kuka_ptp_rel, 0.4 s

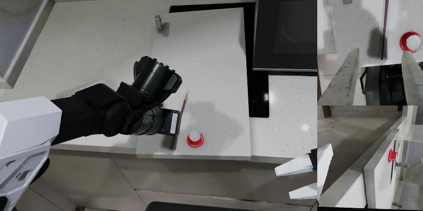R joints 17 125 -40 -8 69 -156, 233 -88 57, -20 92 -35, 9 37 93, 100. L joints -33 105 -63 21 9 -24, 327 163 126, 49 -7 -87, -14 -99 0, 45. Camera -13 12 696, 54 24 -81, 14 -97 -19

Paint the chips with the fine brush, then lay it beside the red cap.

END
